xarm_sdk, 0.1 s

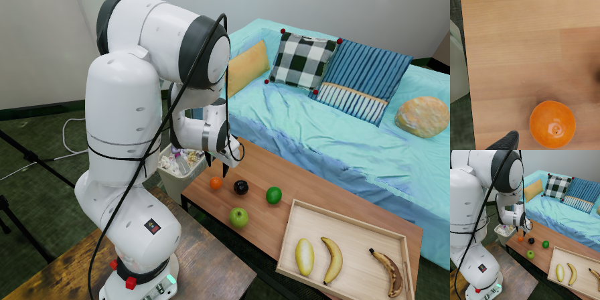R 413 124 110, 2 -1 -100, -1 -100 1, 74. Camera -72 -304 889, 55 44 -71, 65 -76 3
arm.set_servo_cartesian([413.3, 124.2, 110.5, 179.4, -1.2, -0.6])
arm.set_gripper_position(795)

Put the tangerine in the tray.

arm.set_servo_cartesian([410.5, 127.0, 46.6, 180.1, 0.0, -0.7])
arm.set_gripper_position(783)
